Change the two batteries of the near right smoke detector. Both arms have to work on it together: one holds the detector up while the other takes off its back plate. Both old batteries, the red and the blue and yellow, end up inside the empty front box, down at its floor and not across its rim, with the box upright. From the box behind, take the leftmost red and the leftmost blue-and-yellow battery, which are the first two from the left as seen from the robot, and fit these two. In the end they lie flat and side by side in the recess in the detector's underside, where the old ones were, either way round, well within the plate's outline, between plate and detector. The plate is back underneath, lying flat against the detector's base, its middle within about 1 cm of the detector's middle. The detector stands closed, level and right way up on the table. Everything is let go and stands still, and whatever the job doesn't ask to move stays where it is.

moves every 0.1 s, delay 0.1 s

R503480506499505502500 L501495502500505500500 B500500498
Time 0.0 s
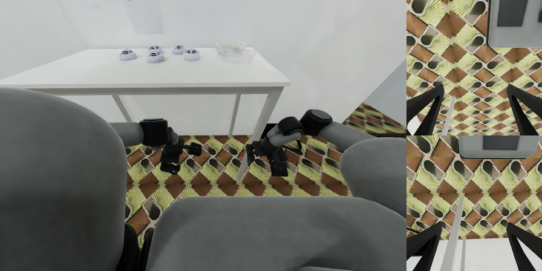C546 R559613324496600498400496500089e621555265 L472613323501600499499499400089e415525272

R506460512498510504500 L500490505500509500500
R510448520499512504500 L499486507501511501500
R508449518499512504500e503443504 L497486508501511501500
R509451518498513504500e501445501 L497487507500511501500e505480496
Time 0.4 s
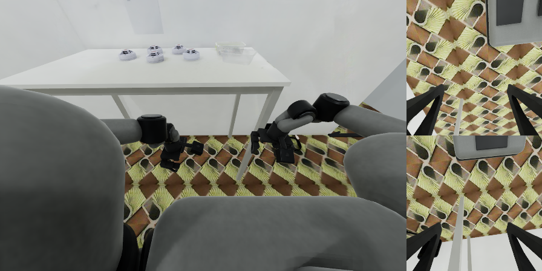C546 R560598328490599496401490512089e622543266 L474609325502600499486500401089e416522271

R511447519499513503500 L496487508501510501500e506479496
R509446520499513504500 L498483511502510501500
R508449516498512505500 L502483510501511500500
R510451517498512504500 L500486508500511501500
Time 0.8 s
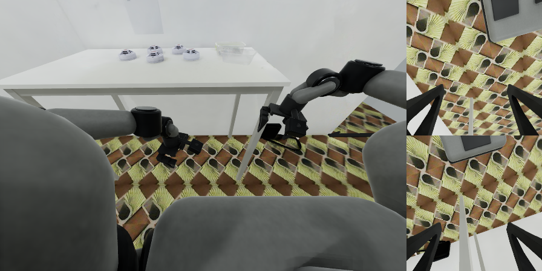C546 R562577334481598495406484530089e622527266 L474605326501600498470499404089e417516269

R510450517499512504500 L497486510502511501500
R508448518499512504500e495480502 L498485510502511501500
R508448518498512504500e494482504 L497485509501510501500e504487496
R507447517499512504500 L497485510501510501500e505486497
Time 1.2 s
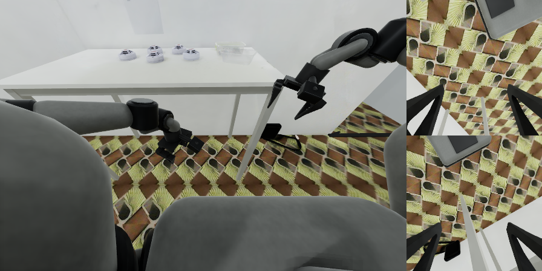C546 R567558341475597495414480547089e620519266 L475600328501600499455499411089e417513268

R505446516499511505500 L499484509501511500500
R505449516498511505500 L502485507501512500500
R506444517499512504500 L499486507500511500500
R501456511503506502500 L498485509501511501500
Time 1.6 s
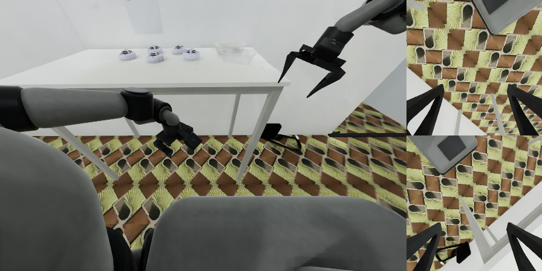C546 R570540348467594495426477563089e616510267 L475595330501600498440499420089e419510268

R497475504504500500500 L498485509501510501500
R496495499 L499485509501511501500
R498506498 L499485509501511501500
R501502500 L500490506501506500500
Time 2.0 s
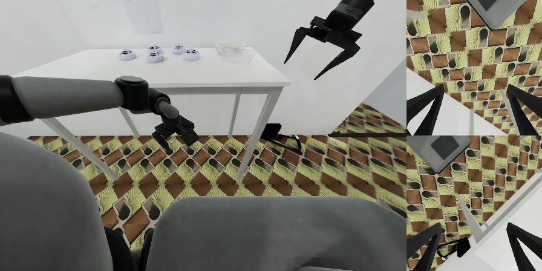C546 R570531349466594500428474565089e612502267 L475590333500600499428499430089e419509268

R501501500e497496500 L499495504
L498498503
R498499500 L498498503
R498498500 L498498503
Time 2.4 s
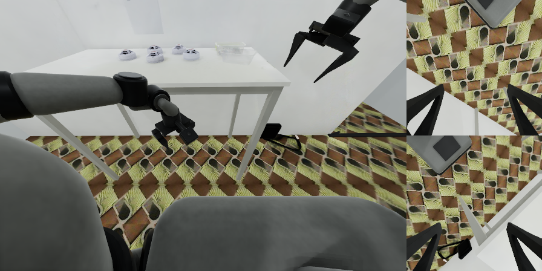C546 R570532349466594498428475565089e611502267 L475589333500600499426499433089e419509268

L498498503
L499498502
hold
hold
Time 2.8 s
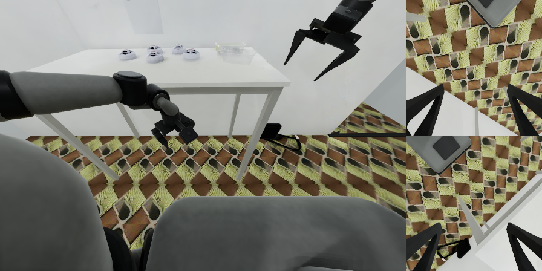C546 R570531349466594499428475564089e611501267 L475588334500600499426500433089e419509268

hold
hold
R501493500e500493500 L500493500e500493500
R501486500e500486500 L500486500e500486500
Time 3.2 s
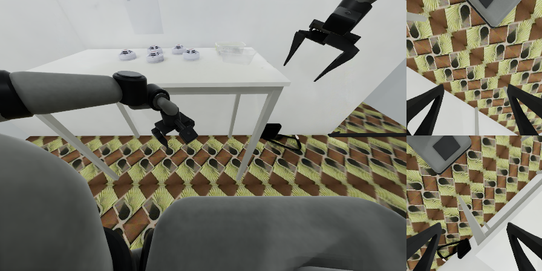C546 R570532349466594498428475565089e610501267 L475588334500600500426500433089e419508268

R500480501e502481500 L500482500e499481501
R498476500e508481500 L501483499e497480504
R498476499e510479500 L501482498e496477505
R504484499498502499500e507477500 L500481498e497477504
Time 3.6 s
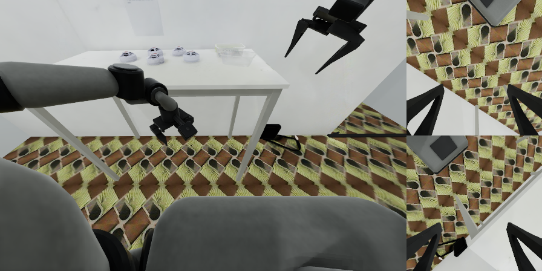C546 R569526349465594499427474563089e609497267 L475583335501600500426501432089e420504267

R504482500e510480501 L501480498e496477504
R500476499e510477501 L500480498e496476505
R503482499e506475501 L499480498e497475504
R503480501e509478502 L500480498e496476504
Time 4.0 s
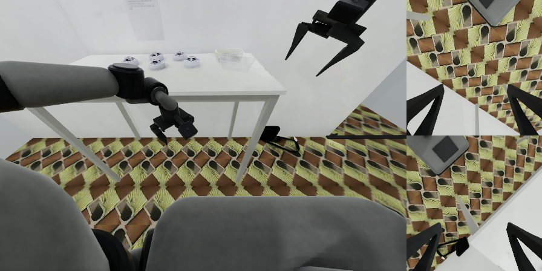C546 R569528344465594499429474565089e608498261 L474584330501600501426501433089e419506262

R499476500e509476502 L500481498e496476505
R503482499e507475501 L499482498e496476505
R502480500e510478501 L500481498e496476505
R498475499e510476502 L500481498e495475505
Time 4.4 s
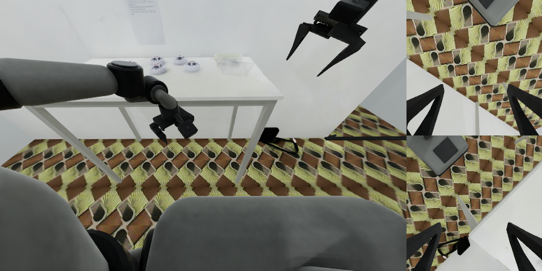C545 R570527345465594499428473564089e608498261 L475583329500600501426501432089e421505261

R503481499e508475501 L499481498e496475505
R504483500e506475501 L501479498e497476504
R502479501e507477501 L501480498e496476504
R499475500e507475501 L500481498e496476505
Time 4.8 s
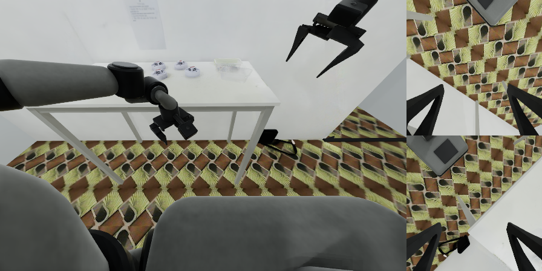C546 R567528346464593499428473564089e607499263 L473585330500600500427500432089e419506262

R501479499e505474501 L500480498e496476504
R502480500e509477501 L501480499e496476504
R499476500e509476501 L500480498e496475505
R504483500e507475501 L499480498e496475504
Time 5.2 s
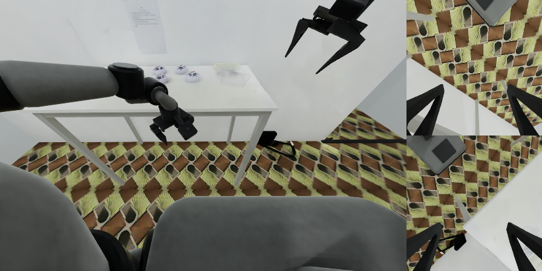C546 R568530346465594500428473564089e608501263 L474587331500600500426500433089e419509264

R503480500e510478501 L500480499e496476505
R498475499e511476501 L500481498e495475506
R502480499e508475501 L500481498e496476505
R505483500e506475501 L501479498e497476504
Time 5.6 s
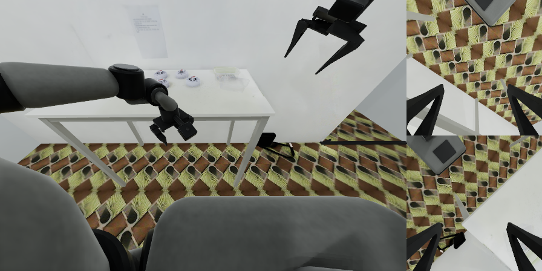C547 R570530345465594499428474565089e609500262 L475586331500600500426500433089e420508264

R502479501e508477501 L501479499e496476504
R499475499e508475501 L500480498e496475504
R502480499e506474500 L500480498e496476504
R503480500e509478501 L500480499e496476504
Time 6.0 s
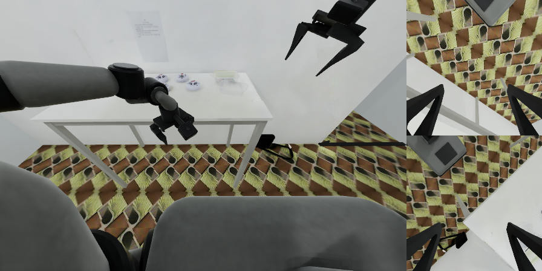C545 R569531346465594499428474564089e609501264 L475587331500600500427501432089e421509262

R499476500e509476501 L499481498e496476505
R502483499e506475501 L499480499e496475504
R503480500e510478501 L500480499e496476505
R499475500e510476501 L500481498e495475505
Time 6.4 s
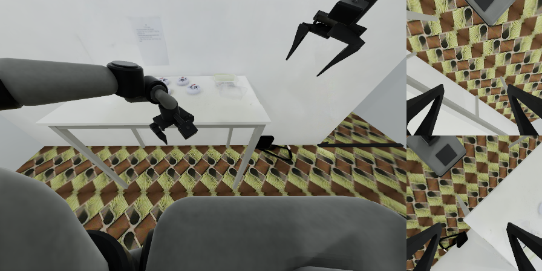C546 R570530342465593499429473565089e608500259 L475586328500600501426501433089e420508260

R503481500e508475501 L499481498e496476505
R504483500e505475501 L500479498e497476504
R502479500e507477501 L500480499e496476504
R500475500e508475501 L500481498e496475505
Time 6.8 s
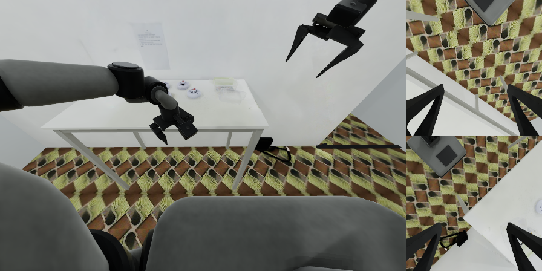C546 R571532342465594499429474565089e609503259 L476588328500600501425501433089e421510260

R502479499e506474500 L500481498e496476504
R504482500e504475500 L501479498e497476503
R502480501e506477501 L501479499e497477503
R500475500e506475501 L500480498e497476504
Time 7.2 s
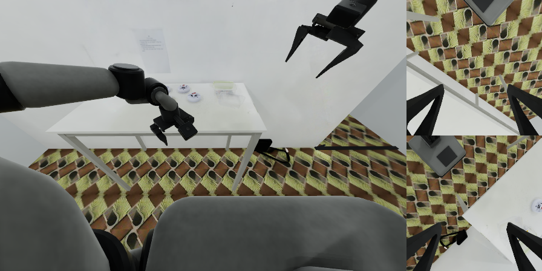C546 R569534342465594499429474565089e607504259 L473589328500600500426501433089e418511260

R500477500e509477501 L499481499e496476504
R499482500e511482501 L499486498e495480505
R504495499e508488501 L500493498e496488505
R503501499e507493501 L500498498e496494505
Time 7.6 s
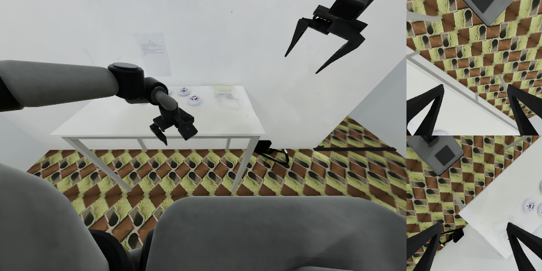C546 R568532342465594500427473563089e609504259 L474589326500600500427500432089e420511258

R503500500e508496501 Le496496504
Re508496501 Le496496504
Re508496501 Le496497505
Re508496501 Le496497505
Re508496501 Le496497505
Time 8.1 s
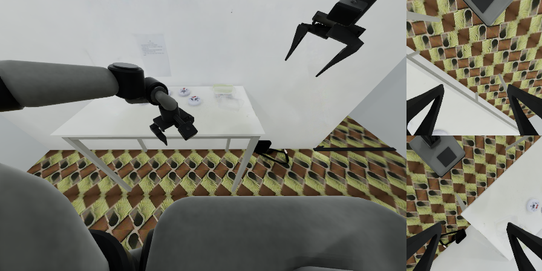C546 R569534341465594499428474564089e609504259 L474590326500600500427500432089e420511258

Re508496501 Le496496505
Re508496501 Le496496505
Re508496501 Le496496505
Re508496501 Le496496505
B505500500
B510501500
B515501500
B518502500
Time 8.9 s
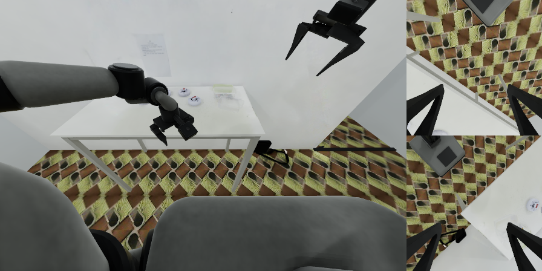C546 R569533342465594499428474564089e609504259 L474590326500600500427500432089e420511258

B518502500
B518503500
B518503500
B519503500
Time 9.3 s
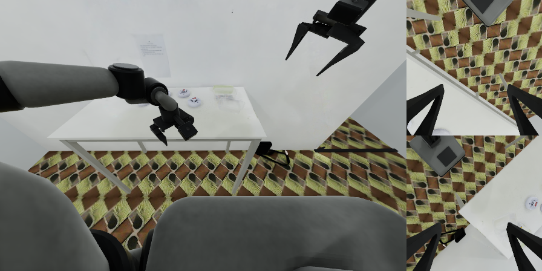C546 R569530346465594499429474565089e608501262 L474586331500600500426500433089e419508264

B519503500
B519503500
B519503500
B519503500
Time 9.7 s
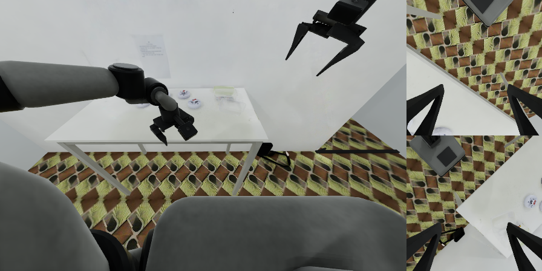C546 R567531346465594499427474564089e607502263 L472588330500600500427500432089e419509261

B518503500
B518503500
B518503500
B519503500
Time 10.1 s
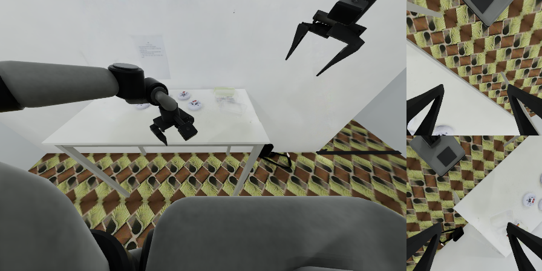C546 R567531348465594499428474564089e607501265 L472587332500600500427500432089e418508264

B519503500
B519503500
B519503500
B519503500
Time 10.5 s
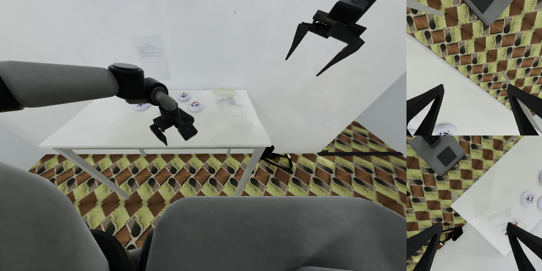C545 R566529344465594499428474565089e605499261 L471585329500600500426500433089e416507262

B519503500
B519503500
B518503500
B518503500
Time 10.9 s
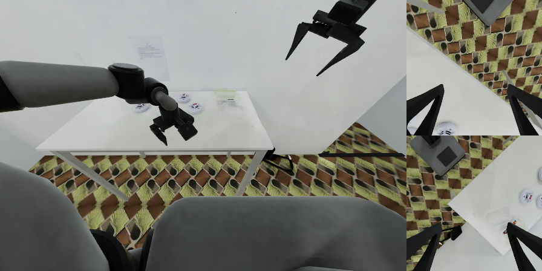C546 R569531344465594499428474565089e608502260 L474588329500600500426500433089e419509261

B518503500
B519503500
B519503500
B519503500
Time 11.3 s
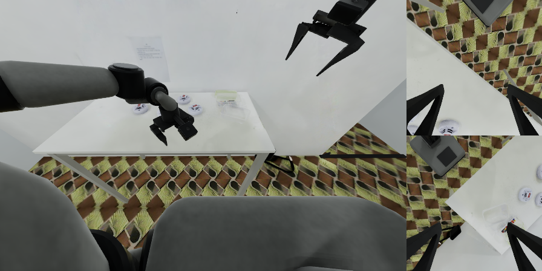C546 R569530346465594499428474564089e608501264 L474586331500600500426500432089e420508263

B519503500
B519502500
B519502500
B518503500
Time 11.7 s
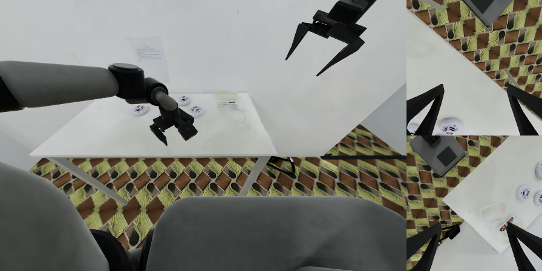C546 R568531346465594499428474564089e608502263 L474588330500600500427500432089e419509262

B518503500
B518503500
B519503500
B519503500
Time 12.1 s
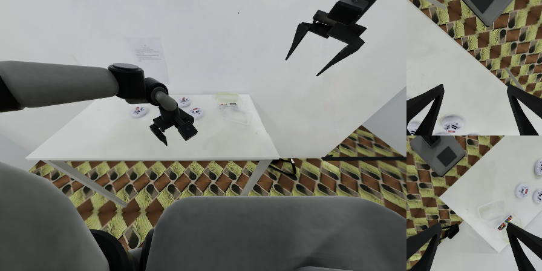C546 R570531346465594499428474565089e608502263 L475588331500600500426500433089e420509264

B519503500
B519503500
B519503500
B519503500
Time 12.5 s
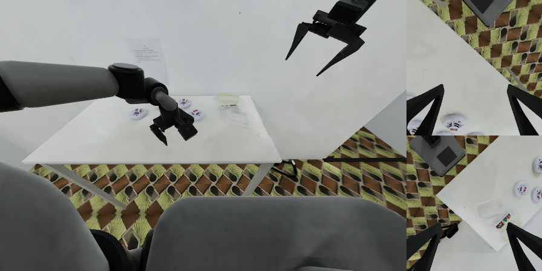C546 R567528342465594499428474565089e606498259 L472584327500600500426500433089e418505259

B519503500
B518503500
B518503500
B518503500
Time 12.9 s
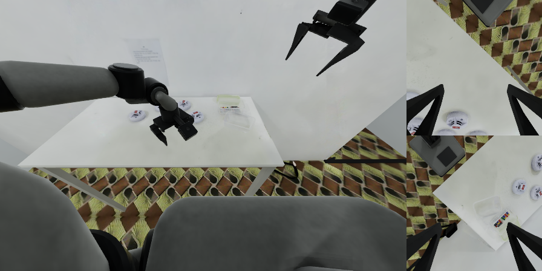C546 R565530343465594499428474564089e604501260 L470587328500600500426500432089e416508260

B518503500
B519503500
B519503500
B519503500
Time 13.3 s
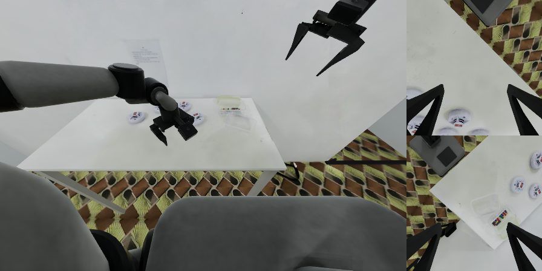C546 R568531346465594499428474565089e607501263 L473587331500600500426500433089e418509264

B519503500
B519503500
B518503500
B518503500
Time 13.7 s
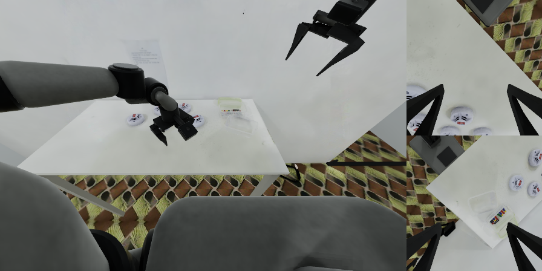C546 R565531348465594499428474565089e604501265 L470587333500600500426500433089e415509265

B518502500
B519502500
B519503500
B519503500
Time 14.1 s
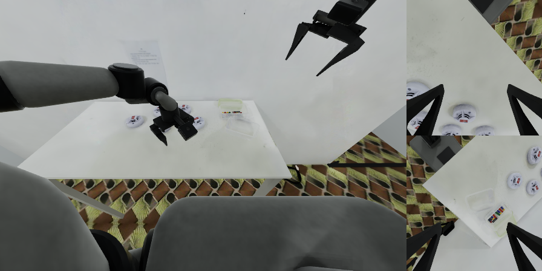C546 R562531344465594499429474565089e600501260 L467587329500600500426500433089e412508262

B519503500
B519503500
B519503500
B518503500
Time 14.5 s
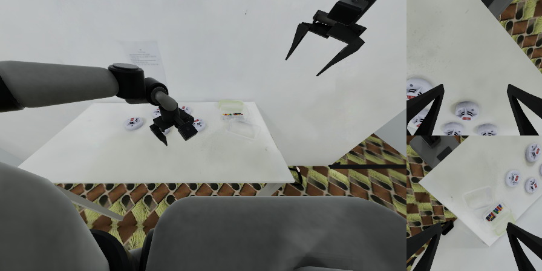C546 R569537347465594499428474565089e608507264 L474593332500600500426500432089e420514264

B518503500
B518503500
B519503500
B519503500
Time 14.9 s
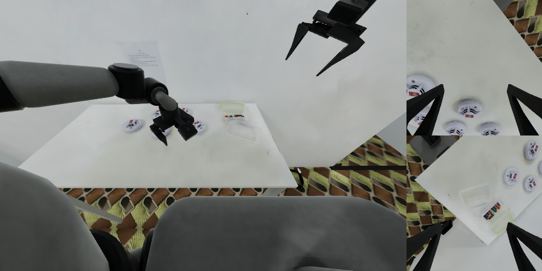C546 R569529347465594499429474565089e608499264 L474585332500600500426500433089e419507265

B519503500
B519503500
B518503500
B518503500
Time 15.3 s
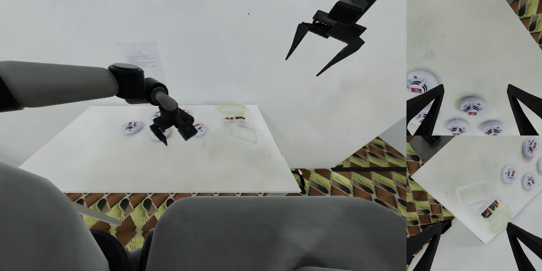C546 R566532349465594499429474565089e604502266 L471588335500600500425500433089e416509268

B518503500
B519503500
B519503500
B519503500
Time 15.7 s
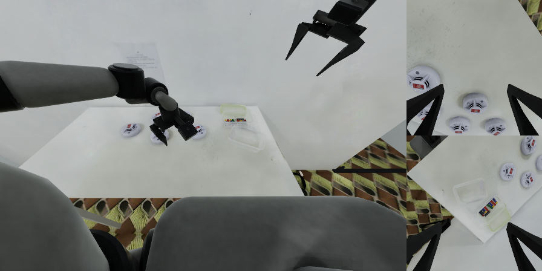C546 R565531347465594499428474564089e605502264 L470588332500600500426500432089e416509264

B519503500
B519503500
B519503500
B518502500
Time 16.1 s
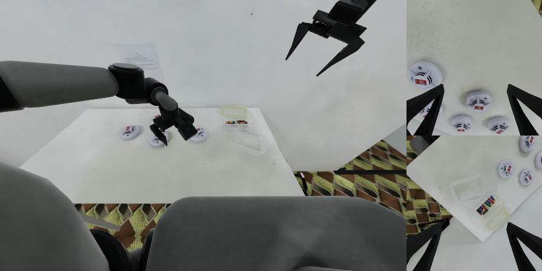C545 R571532347465594499428474564089e610503264 L476588331500600500427500432089e422510263

B518502500
B518503500
B519503500
B519503500
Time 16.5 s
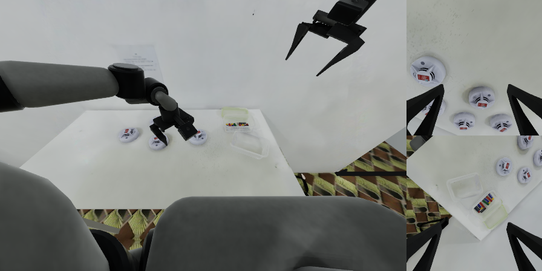C546 R570529347465594499428474565089e609500263 L475585332500600500426500433089e420507264

B519503500
B519503500
B519503500
B519503500
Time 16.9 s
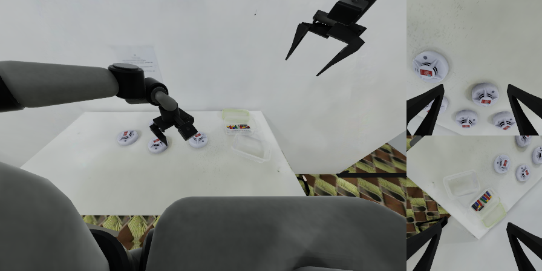C547 R568531343465594499428474565089e607501260 L473587328500600500426500433089e419508261

B518503500
B518503500
B518503500
B519503500
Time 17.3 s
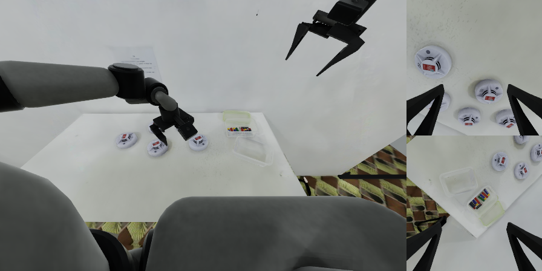C546 R569534348465594499428474565089e608504265 L474590333500600500426500433089e419512266

B519503500
B519503500
B519503500
B518503500
